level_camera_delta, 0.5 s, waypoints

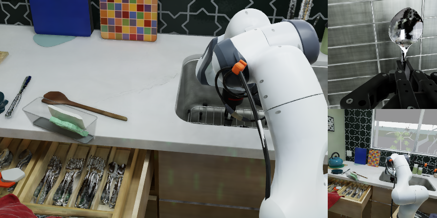R 228 943 1133, -6 100 -3, -22 -4 -97, 9. Camera 1002, 0 61 80, 100 0 0

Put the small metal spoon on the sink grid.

R508504513504501502491
